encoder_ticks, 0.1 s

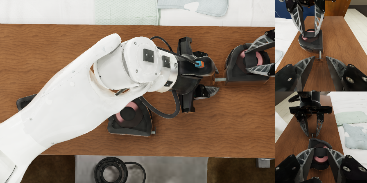R joints -61 -23 51 -93 23 4 75, 363 -226 46, -3 67 -74, 100 4 0, 36. L joints 62 -71 -37 -104 -2 48 -48, 328 -146 19, 3 -71 -70, -100 -3 0, 31. Camera 142 5 860, 19 1 -98, 1 -100 -1
1359,1792,2623,991,2313,2098,2898,36,2753,1245,1627,864,2023,2595,1506,31

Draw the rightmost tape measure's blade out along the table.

1359,1792,2617,997,2309,2094,2892,37,2753,1245,1628,866,2024,2596,1506,0
